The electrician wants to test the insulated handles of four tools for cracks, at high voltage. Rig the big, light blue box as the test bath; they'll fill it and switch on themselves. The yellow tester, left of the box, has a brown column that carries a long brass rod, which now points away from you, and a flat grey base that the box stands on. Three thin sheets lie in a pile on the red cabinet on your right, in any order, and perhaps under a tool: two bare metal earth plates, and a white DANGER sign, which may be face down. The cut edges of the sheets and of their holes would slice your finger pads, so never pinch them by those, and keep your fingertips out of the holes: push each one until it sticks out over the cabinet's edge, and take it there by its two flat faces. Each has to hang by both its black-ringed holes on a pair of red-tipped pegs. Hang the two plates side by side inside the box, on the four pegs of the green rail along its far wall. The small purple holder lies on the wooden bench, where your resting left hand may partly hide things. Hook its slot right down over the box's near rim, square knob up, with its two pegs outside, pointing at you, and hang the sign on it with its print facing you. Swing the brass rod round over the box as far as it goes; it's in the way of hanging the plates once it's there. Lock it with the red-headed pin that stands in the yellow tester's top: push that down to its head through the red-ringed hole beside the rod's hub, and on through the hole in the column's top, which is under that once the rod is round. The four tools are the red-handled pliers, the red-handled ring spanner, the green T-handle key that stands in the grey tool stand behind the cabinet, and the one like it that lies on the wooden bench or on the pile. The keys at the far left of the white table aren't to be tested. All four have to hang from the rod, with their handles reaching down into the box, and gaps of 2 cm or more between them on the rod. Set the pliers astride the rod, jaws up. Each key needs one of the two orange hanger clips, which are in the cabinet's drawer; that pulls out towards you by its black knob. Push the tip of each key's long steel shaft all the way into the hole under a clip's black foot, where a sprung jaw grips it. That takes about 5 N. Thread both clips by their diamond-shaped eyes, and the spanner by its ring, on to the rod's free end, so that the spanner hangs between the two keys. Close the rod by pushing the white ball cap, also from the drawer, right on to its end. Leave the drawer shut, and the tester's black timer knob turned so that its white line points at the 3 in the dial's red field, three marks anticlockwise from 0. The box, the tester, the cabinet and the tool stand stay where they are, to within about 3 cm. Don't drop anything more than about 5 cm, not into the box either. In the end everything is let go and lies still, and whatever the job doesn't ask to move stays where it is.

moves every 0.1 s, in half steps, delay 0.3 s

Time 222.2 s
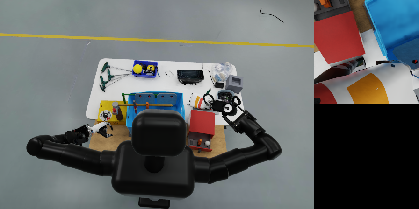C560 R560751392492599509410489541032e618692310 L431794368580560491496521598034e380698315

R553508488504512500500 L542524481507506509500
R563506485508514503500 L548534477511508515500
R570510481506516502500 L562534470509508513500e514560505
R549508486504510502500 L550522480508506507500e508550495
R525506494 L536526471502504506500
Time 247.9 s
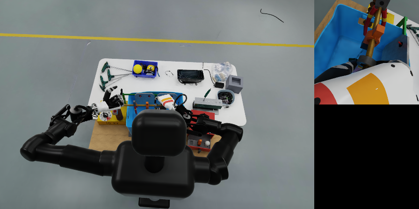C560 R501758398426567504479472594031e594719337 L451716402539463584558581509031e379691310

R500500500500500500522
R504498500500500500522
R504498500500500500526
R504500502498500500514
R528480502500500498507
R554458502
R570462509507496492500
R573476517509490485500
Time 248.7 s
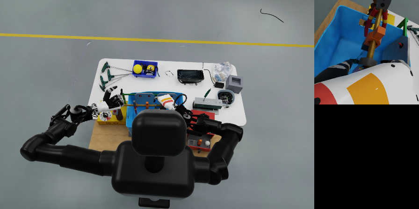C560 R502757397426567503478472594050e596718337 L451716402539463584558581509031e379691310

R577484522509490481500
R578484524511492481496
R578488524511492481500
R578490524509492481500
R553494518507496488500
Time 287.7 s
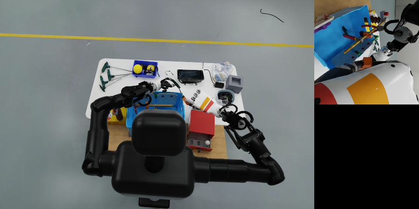C560 R541707374429565525438424522013e621706289 L532737426599503512488543589013e437695361

R504502506 L516488473498506498492
R506504506 L518488471498508498492
R508504507 L520488471500508496492
R507506509 L524486470500508496492
R507506509 L526486468498508496492
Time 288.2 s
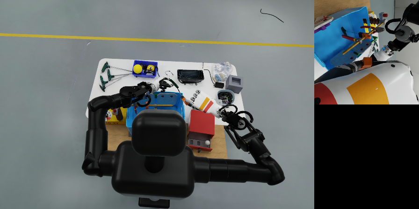C560 R540707373428565525438424520013e621706289 L529736425599505515484543589013e435693361

R507506509 L526488468498510496492
R509508511 L526490470498510496492
R509508511 L528490470498510498492
R509506511 L528490470500510498492
R509506511 L528490470500510496492
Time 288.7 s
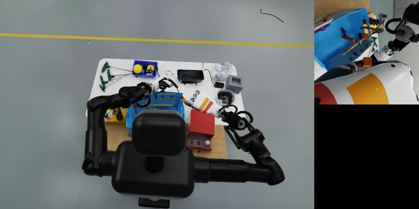C560 R539706372428565524438424520013e621706289 L528735425598505516483543589013e434692361

R509506511 L528492470498512496492
R509506511 L528494470498512496492
R509508511 L528494472498510496492
R507506509 L517498481500506498492
L493506508
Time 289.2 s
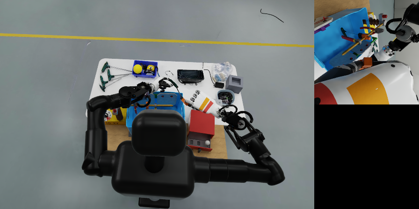C560 R540706373428565525438424520013e621706289 L529734424599505515484543589013e434692361

L494504506
L496502504
L496504504
L498502502
hold
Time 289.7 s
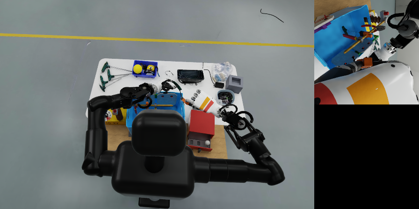C560 R541707374429565525438424522013e621706289 L533733420599503510489544589013e435692361

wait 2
L498502498498498502492
L494504496
L495504492496498502492
L494504494494496502492
L496504494496496502492
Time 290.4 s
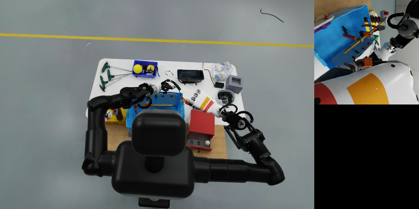C560 R541707374429565526438424522013e621706289 L532734420599504512488544589013e434692361

L496502494496498502492
L497502492496498502492
L494500494496496502492
L495502492
L497502492496498502492
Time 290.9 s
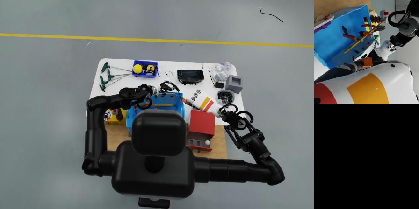C560 R541707374429565526438424522013e621706289 L531735419599506514484547587013e434691360

L497502492
L497500492496498502492
L494502494496496502492
L496502494496496502492
L497502492
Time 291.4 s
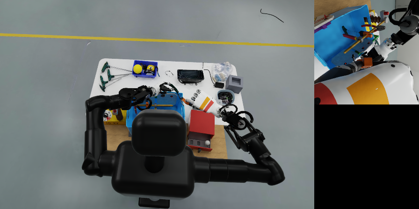C560 R541707374429565526438424522013e621706289 L529737417598509517481550585013e433690360

L497500492496498502492
L498500496e504486498
L502496498e504486498
L504494498
L504496496
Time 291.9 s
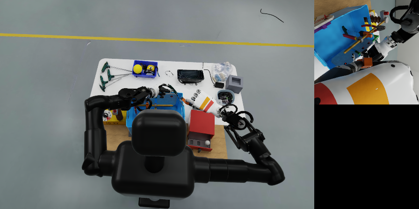C560 R541707374429565526438424522013e621706289 L527738416597511519477552582013e432689360

L502500496
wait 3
L499508510
L497516520
L492526525
L492526525
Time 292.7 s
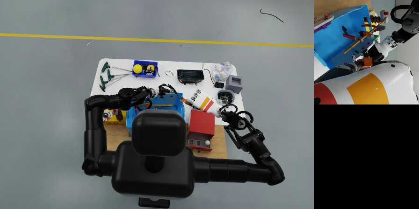C560 R541707374429565526438424522013e621706289 L528737416598511519478552582013e433688360

L493518516
L495516514
L495516514
L493518516
L495512510
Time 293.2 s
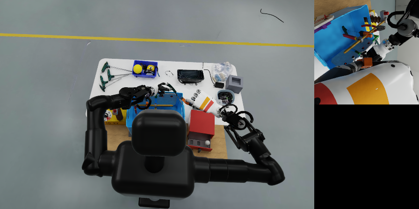C560 R541707374429565526438424522013e621706289 L527741421598511519478552582013e434691361

L495510508
L497510508
L495512510
L495512510
L495512512
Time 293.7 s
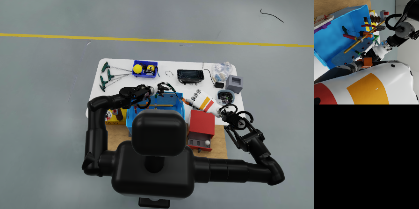C560 R541707374429565526438424522013e621706289 L526744424598511519478552582013e435693361

L497510508
L498506502
L498504500
L498504500
L498504502
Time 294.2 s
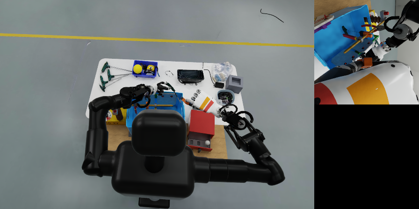C560 R541707374429565526438424522013e621706289 L525746426598511519478552582013e436694361

L498504502
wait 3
L495498512498500498492
L491494519496500498492
L491496515
L500496500
L505496490
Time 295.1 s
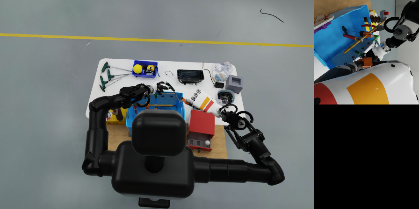C560 R541707374429565526438424522013e621706289 L525746427598511519478553582013e436694361

L505494488
L503492490
L500494494
L500492496
L500488496
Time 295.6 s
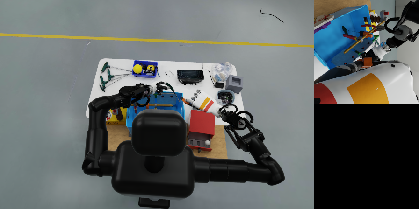C560 R541707374429565526438424522013e621706289 L525746426598511519478554581013e436694361

L502484494
L502486494
L500490498
L500494500
L500494502
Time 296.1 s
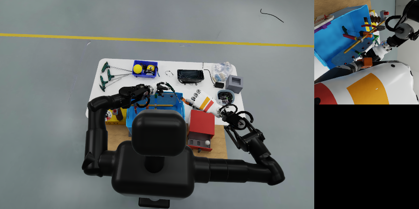C560 R541707374429566526438424522013e621706289 L525745424598511519478554581013e435693361

L500494502
L500494502
L500496502
hold
hold
hold
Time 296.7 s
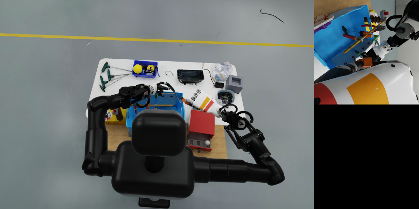C560 R541707374429566526438424522013e621706289 L525744424598511519478554581013e434693361

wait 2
L500494494
L503488490498498500492
L503484488
L503484488
L501490490
L503492492
L503494492
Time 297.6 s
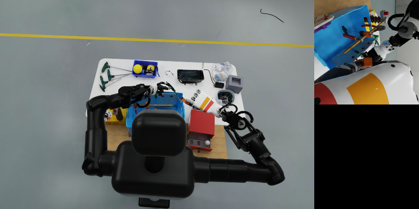C560 R541707374429566526438424522013e621706289 L525741423597511520478555581013e434691361

L503494492
L503494492
L503494492
L500496494
hold
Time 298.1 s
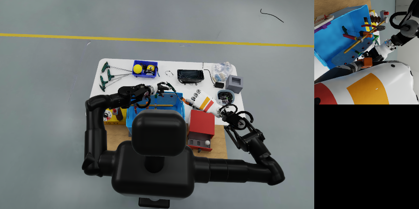C560 R541707374429566526438424522013e621706289 L526739421597511520478555581013e433690360

hold
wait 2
L502500496
L502500496502500502492
L502498494
L502498494
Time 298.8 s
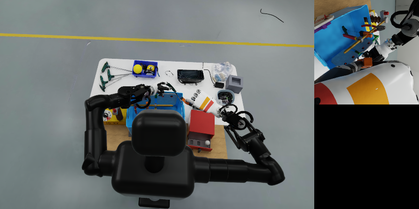C560 R541707374429566526438424522013e621706289 L526739420597511520478555581013e433689360

hold
hold
hold
hold
L497510510
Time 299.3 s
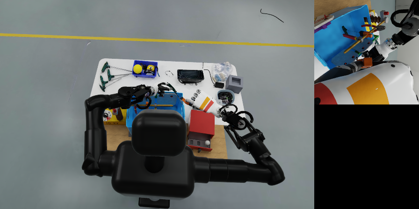C560 R541707374429566526438424522013e621706289 L526738419597511520477554581013e433689360

L495520520
L492528525
L494528524
L494526522
L497522516
L497518514
L500512506
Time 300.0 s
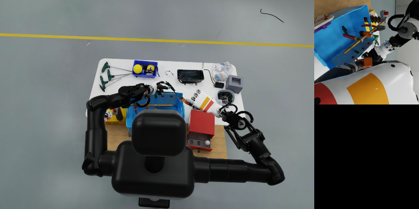C560 R541707374429566526438424522013e621706289 L525742424597511520477554581013e434691361

L500512506
L500512506
L499512508
L499512508
L499512508
